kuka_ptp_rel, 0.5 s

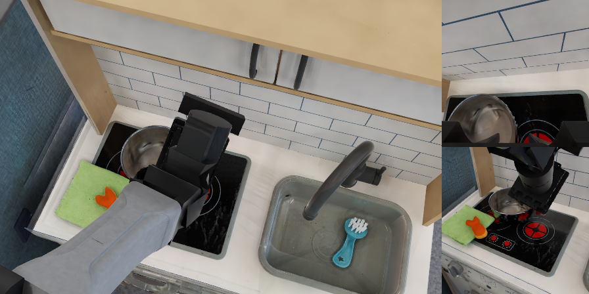R joints -10 104 61 -9 -19 2, 420 -14 111, 64 22 -74, 1 -96 -27, 39. Camera 159 -163 823, 40 12 -91, 29 -96 0

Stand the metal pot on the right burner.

PTP_REL {A1 0.00, A2 -0.03, A3 -0.04, A4 0.19, A5 -0.01, A6 0.02}
GRIP(40.0)
